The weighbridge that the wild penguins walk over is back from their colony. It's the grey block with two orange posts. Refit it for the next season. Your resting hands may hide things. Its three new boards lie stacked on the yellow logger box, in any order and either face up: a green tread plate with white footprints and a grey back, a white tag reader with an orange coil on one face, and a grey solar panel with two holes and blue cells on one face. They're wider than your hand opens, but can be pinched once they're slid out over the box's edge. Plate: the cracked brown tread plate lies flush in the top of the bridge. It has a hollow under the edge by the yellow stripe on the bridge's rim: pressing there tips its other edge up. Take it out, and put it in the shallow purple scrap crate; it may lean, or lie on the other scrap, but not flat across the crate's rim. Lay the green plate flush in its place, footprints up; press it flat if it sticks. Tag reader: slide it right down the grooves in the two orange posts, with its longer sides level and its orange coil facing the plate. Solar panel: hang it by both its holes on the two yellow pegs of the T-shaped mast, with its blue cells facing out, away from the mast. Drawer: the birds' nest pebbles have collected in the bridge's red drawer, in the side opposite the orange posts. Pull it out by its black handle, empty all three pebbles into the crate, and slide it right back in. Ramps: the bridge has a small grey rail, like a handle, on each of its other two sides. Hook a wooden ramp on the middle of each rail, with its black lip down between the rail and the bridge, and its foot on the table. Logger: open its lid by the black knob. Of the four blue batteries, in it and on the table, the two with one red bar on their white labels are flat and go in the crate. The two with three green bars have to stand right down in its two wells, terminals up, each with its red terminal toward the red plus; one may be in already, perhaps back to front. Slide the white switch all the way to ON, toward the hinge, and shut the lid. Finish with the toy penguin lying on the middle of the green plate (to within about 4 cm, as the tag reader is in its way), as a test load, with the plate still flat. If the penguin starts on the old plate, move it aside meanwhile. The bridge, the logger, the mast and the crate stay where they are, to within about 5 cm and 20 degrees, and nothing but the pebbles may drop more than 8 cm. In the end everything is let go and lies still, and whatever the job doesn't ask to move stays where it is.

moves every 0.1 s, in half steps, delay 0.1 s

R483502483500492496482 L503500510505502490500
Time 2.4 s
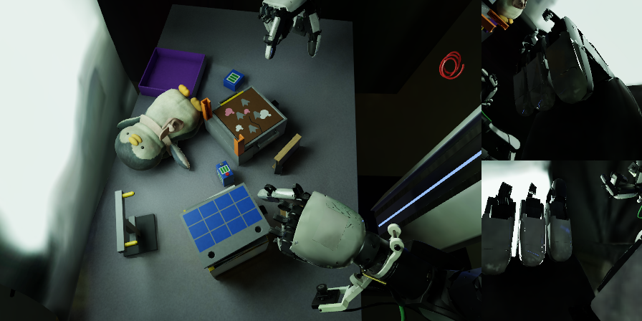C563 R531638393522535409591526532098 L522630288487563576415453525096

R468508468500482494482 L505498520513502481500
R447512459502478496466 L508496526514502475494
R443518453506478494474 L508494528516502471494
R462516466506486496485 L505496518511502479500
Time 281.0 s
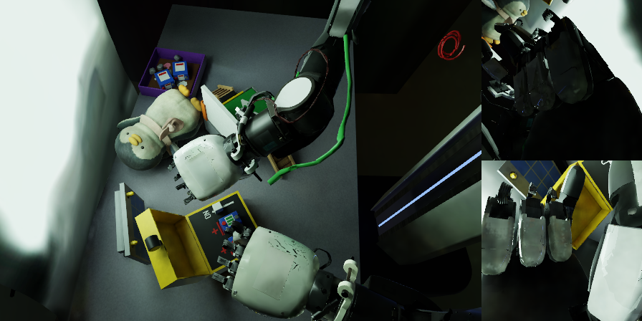C563 R491632309513597482595493531029 L506623272494567574407468521036

R513458551485520489500
R512460557483520491500
R516458559482520493500
R513462555484516495500
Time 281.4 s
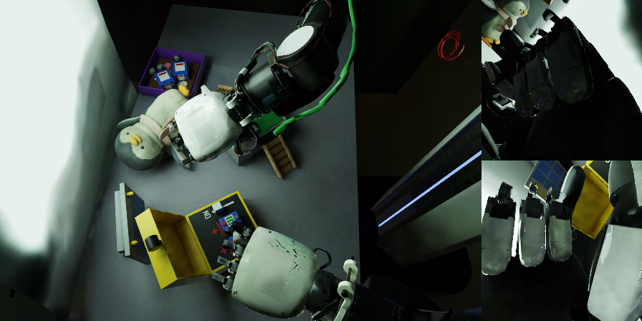C563 R494623318517593468598489519029 L506623272494567574407468521036

R508468564488514497504 L496500500494502504500
R510472571490514499500 L490500503488506507500
R511472577490516501500 L488500507489506509500
R505482552494510500500 L492500504492504504500
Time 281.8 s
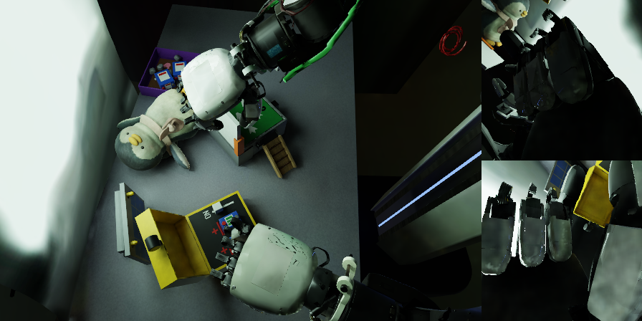C563 R497616329514590458599489511029 L505623272493570571409466524036

R505490556500508504500 L492502504490504505500
R508492564502508506500 L486502505485508511500
R511490573502510506500 L484502507485510513500
R503492554502508504500 L490502505490506507500
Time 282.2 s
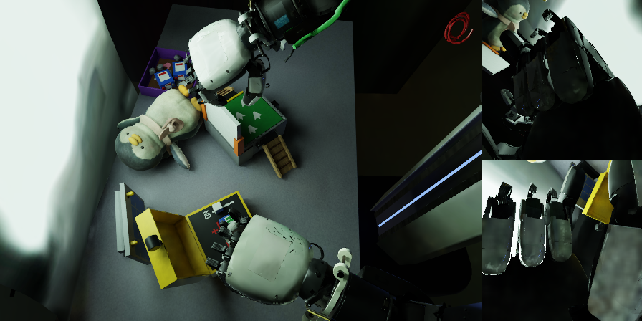C563 R498614340510590457600492505029 L502623273491576564413463532036

R502496558504508504500 L490502505488504507505
R506498566506508506500 L484502503483506511505
R511500573508508507500 L482502507483508511505
R505500556506508504500 L490502507490506507505
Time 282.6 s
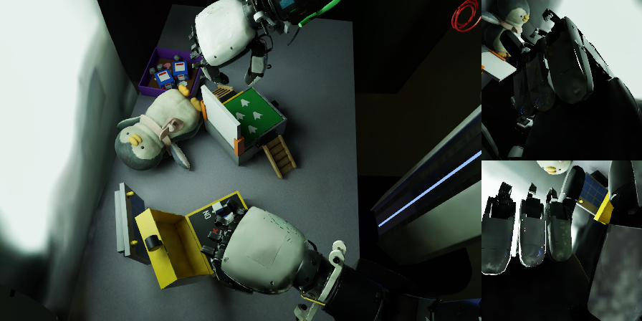C563 R499613351504591460600496500029 L499623273488582556417461539036

R505502556506508504505 L490500505490506507505
R508502566508506505505 L484500503483506511505
R513504573508508505505 L480500505481508513505
R507504554506508504500 L490502507490504507500
